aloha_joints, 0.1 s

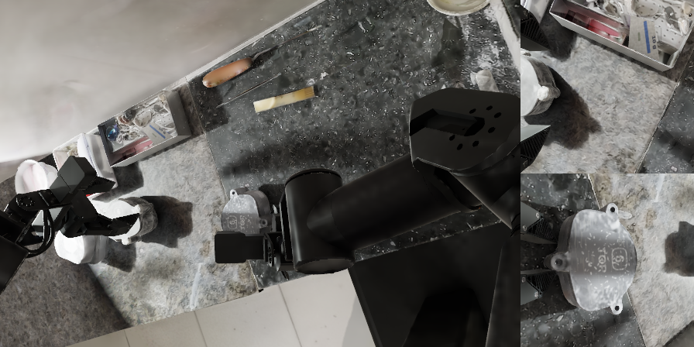R joints 127 -159 -73 -105 -67 34 -30, 223 127 22, 19 51 -84, 94 -34 0, 31. L joints 85 108 58 -109 38 52 -34, 364 405 111, 0 0 -100, -90 -43 0, 84. Camera 246 -295 851, 9 45 -89, -31 -83 -46
[1.477, 1.892, 1.012, -1.904, 0.656, 0.903, -0.591, 0.81, 2.215, -2.776, -1.280, -1.824, -1.175, 0.591, -0.531, 0.30]

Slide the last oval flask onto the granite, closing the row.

[1.477, 1.892, 1.012, -1.904, 0.656, 0.903, -0.591, 0.82, 2.223, -2.800, -1.290, -1.804, -1.182, 0.587, -0.537, 0.30]
